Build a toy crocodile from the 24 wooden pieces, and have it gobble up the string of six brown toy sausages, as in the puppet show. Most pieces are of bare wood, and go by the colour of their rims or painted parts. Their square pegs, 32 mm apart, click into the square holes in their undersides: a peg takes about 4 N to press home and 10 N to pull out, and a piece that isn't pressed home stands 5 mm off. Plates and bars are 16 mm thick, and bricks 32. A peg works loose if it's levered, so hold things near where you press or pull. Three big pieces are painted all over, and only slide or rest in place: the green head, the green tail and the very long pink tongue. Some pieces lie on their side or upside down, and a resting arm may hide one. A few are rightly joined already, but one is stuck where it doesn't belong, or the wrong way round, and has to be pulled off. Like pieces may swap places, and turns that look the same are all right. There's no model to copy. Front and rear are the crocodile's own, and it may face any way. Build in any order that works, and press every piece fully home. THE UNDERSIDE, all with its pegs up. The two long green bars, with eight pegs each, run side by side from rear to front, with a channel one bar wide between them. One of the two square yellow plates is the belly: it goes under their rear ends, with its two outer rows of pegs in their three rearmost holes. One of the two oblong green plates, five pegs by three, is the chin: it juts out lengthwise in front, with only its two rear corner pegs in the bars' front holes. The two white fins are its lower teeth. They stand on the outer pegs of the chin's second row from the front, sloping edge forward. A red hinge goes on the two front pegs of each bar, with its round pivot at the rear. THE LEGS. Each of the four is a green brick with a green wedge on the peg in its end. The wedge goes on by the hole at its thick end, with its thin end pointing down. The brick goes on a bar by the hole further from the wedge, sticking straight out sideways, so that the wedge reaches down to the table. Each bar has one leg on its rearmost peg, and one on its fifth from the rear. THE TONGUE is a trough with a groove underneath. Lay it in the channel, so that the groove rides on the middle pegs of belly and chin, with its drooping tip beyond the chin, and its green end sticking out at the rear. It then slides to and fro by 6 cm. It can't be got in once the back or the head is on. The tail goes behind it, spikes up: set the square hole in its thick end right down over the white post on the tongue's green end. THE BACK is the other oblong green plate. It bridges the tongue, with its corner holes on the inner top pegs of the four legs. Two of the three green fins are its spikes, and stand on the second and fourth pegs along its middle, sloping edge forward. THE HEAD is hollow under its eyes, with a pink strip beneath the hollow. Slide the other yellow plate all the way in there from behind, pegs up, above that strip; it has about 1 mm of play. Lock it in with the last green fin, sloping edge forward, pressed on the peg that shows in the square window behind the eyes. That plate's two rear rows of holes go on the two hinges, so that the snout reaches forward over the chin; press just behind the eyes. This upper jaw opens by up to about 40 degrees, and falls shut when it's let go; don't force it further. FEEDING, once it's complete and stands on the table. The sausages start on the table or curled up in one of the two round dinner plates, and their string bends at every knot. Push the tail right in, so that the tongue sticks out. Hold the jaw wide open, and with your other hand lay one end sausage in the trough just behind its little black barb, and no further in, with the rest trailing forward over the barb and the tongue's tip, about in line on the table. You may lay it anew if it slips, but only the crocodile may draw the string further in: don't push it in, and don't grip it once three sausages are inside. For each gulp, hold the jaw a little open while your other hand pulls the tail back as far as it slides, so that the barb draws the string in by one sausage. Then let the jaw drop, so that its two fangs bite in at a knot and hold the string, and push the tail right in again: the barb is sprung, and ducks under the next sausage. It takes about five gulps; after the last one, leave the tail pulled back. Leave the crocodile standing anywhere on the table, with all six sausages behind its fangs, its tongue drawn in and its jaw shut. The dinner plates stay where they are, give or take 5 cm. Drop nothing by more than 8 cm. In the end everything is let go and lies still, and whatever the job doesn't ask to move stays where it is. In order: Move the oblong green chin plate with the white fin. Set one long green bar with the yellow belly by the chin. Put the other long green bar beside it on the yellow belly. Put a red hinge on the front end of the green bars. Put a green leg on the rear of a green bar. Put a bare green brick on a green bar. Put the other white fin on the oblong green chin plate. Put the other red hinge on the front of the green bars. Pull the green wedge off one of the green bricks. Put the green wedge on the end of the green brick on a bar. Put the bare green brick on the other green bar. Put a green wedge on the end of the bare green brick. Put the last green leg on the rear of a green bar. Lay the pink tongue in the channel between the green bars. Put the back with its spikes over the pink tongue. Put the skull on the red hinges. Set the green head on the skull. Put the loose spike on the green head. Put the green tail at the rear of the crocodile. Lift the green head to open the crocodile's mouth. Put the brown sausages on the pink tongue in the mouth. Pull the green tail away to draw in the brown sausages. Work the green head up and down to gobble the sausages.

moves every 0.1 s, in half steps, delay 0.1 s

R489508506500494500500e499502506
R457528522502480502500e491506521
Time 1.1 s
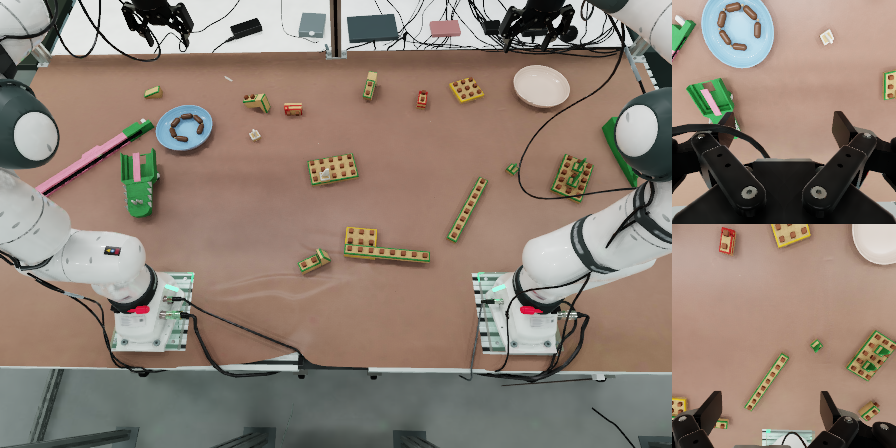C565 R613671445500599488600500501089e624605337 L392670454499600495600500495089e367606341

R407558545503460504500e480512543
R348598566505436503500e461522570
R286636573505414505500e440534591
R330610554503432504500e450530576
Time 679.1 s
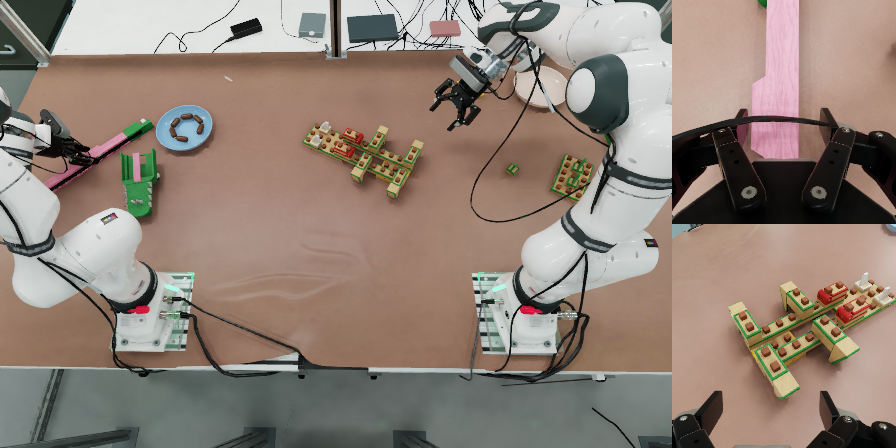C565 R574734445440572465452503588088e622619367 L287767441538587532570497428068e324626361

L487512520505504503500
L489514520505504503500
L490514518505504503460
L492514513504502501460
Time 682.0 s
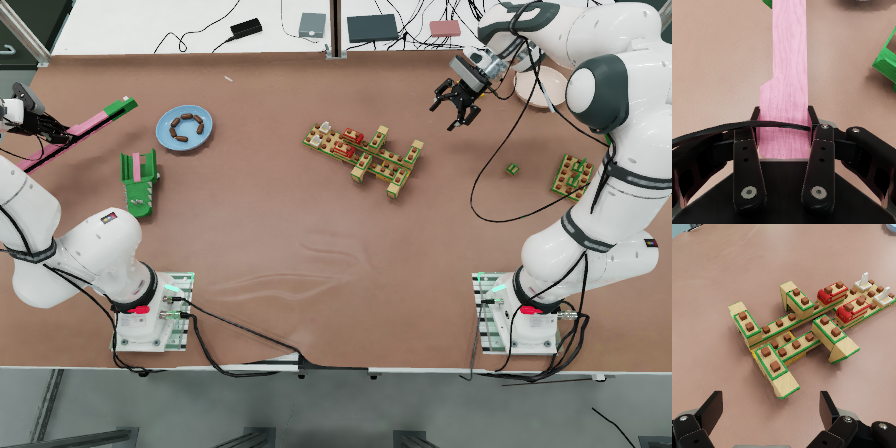C565 R574734445440572465452503588088e622619367 L284742445537586534568500427043e331617353

L506492497
hold
L498508502
L496508503
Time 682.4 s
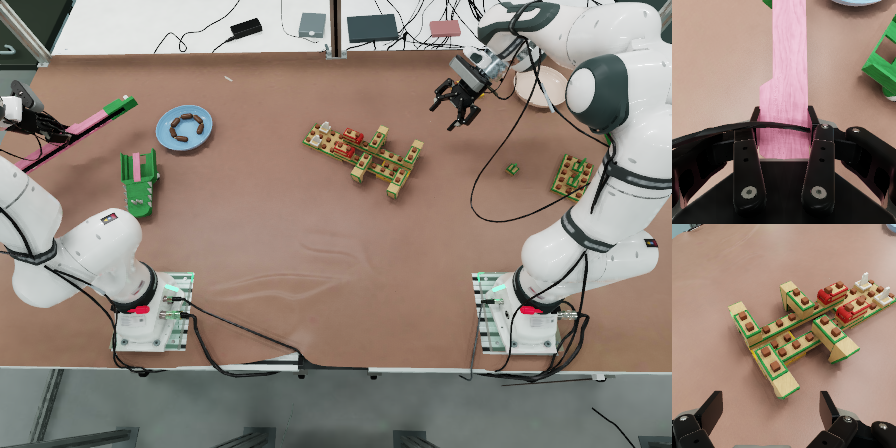C565 R574734445440572465452503588088e622619367 L286740444537587534568500427043e333616352

L494508503
L495506505
L495506505
L495506505
L495506505
L495506507
L495504507
L495502507
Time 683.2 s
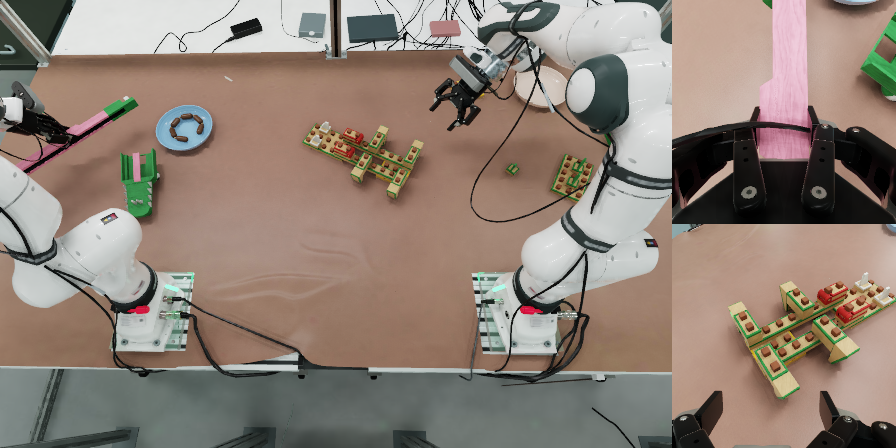C565 R574734445440572465452503588088e622619367 L286741443537587534569499427043e333616352

L495500507
L495500507
L497500505
hold
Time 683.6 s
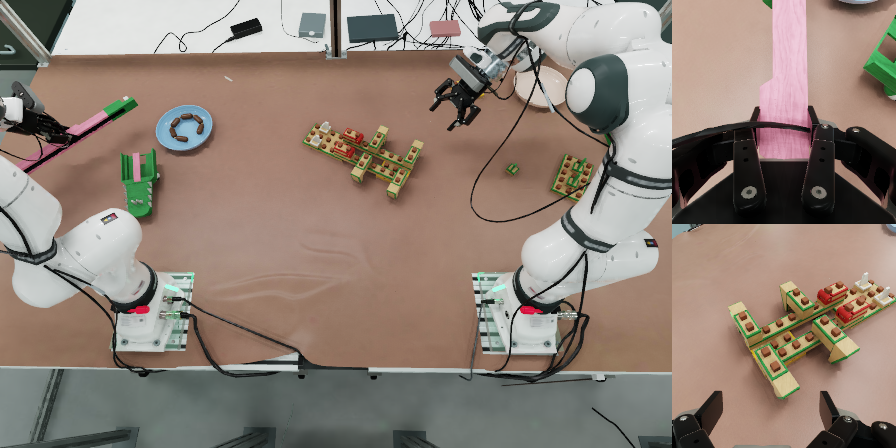C565 R574734445440572465452503588088e622619367 L285741444537587534569499427043e332616352

hold
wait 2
L507498505500502502490e504498501
L525500517501506504490e511498505
L554500537499512506490e522498511
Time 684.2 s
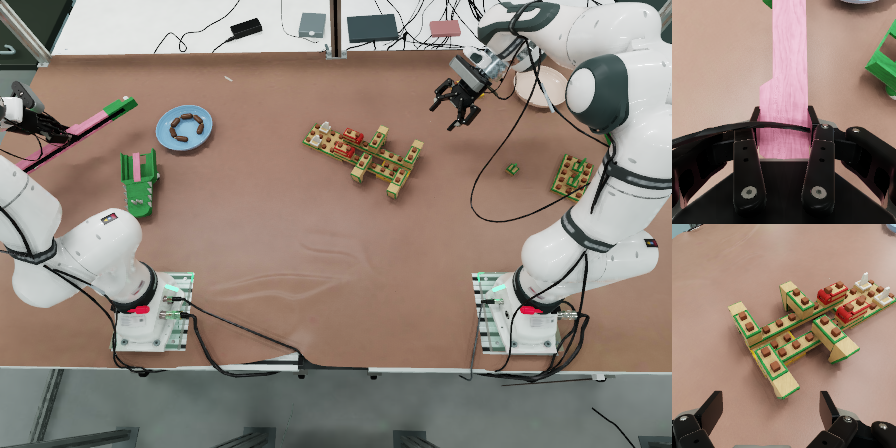C565 R574734445440572465452503588088e622619367 L285741445537587534568500427043e333616353

L591500556497518508490e535496519
L628498575496526513490e548494525
L662498586496530517490e562492527
L695494591499532518490e574490526
